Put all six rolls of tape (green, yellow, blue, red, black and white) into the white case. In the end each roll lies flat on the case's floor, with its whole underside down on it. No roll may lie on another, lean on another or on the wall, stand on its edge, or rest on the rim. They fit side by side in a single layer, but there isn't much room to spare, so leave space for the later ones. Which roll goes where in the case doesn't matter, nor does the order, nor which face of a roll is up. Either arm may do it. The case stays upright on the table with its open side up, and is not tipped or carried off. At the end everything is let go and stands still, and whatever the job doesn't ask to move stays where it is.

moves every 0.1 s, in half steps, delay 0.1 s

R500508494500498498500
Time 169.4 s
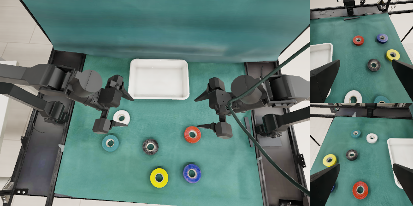C568 R537648303425567500499500600086 L481649303575565487482501402087

R501518486500496494500
R504552460501488482500
R507580438503480474500
R508606420504474466500
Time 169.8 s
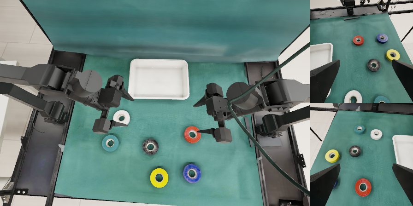C568 R537655298431572495493499600086 L481649303575565487482501402087

R508614414504474464500
R510616409506474462500
R510616411510472461500
R510614411512472463500
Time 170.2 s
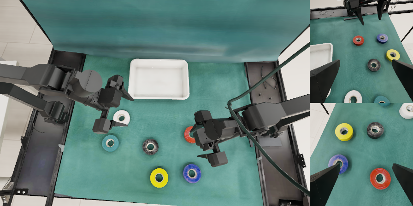C568 R539677280453587488474500597086 L481649303575565487482501402087

R510612411512472465500
R508602418513474469500
R508596424513476471500
R504562452509484482500
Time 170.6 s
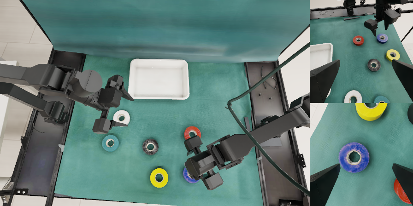C568 R542699263477597489457500590086 L481649303575565487482501402087

R503536474506492490500
R500512490
R500504496
hold
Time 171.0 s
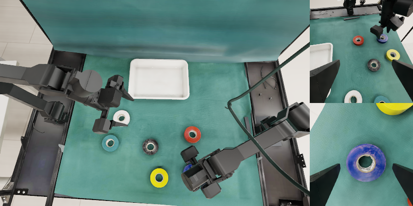C568 R542706258484598491451500587086 L481649303575565487482501402087

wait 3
R500518500
R500538500
R500542502
R500532500
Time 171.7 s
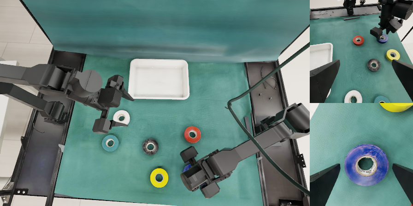C568 R542710258484598491451500587086 L481649303575565487482501402087

R500518500500500500460
R500508500502500498460
R500500498500500500460
R500500500500500500460
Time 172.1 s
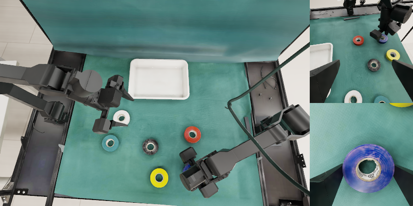C568 R542714258485598491451500587071 L481649303575565487482501402087

R500488502500500500460
R500476502500500500460
R499456526
R494444546
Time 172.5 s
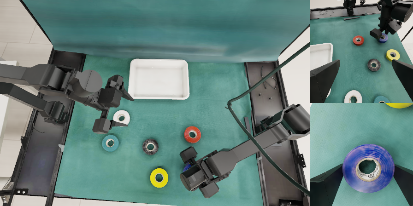C568 R542711259485599492452500588071 L481649303575565487482501402087

R488446587500496500490
R483452613500494500490
R480472633502494502490
R482488633502494502490
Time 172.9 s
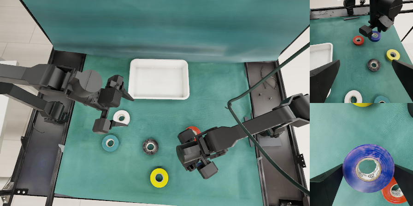C568 R539701278485599491450500586071 L481649303575565487482501402087

R482496633500494500490
R480498633500494500490
R480498633500494500490
R480498633502494502490
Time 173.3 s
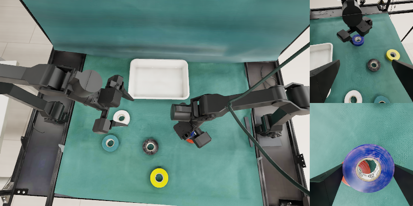C568 R536700305485598491447500585071 L481649303575565487482501402087

R480496633502494500490
R480496633502494500490
R480496633
R480496633500494500490
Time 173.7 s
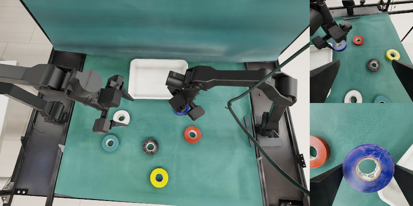C568 R532700331486599491443499582071 L481649303575565487482501402087

R482496625500494500490
R483494613500494500490
R487496573
R494498540
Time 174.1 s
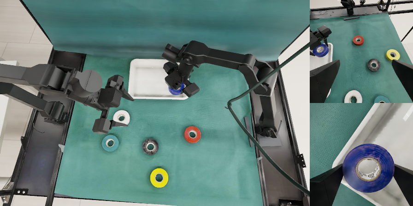C568 R529700355486599490441500581071 L481649303575565487482501402087

R497500512
R500498506
hold
hold
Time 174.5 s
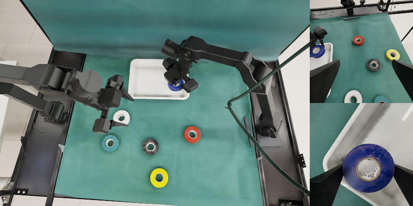C568 R528700358486598490441500581071 L481649303575565487482501402087

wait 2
R500522500
R498544500
R498556500
R498556502
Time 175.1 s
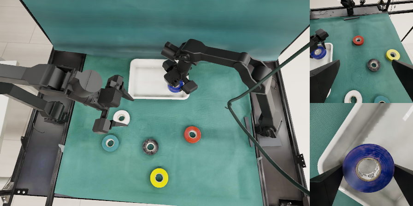C568 R528705358486598490441500580071 L481649303575565487482501402087

R500540500
R500526500
R500512500500500502515
R498504500502498502515
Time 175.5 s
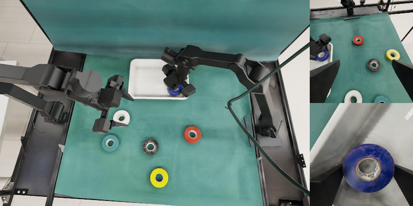C568 R528712358486598490441500580071 L481649303575565487482501402087

R500500500502500500515
R500500498
hold
hold
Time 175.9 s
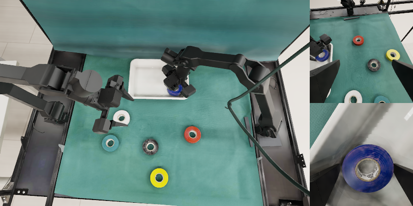C568 R528713358485598490440499580085 L481649303575565487482501402087

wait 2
R502474500
R500450500
R504438490500502500500
R507442478500506500500
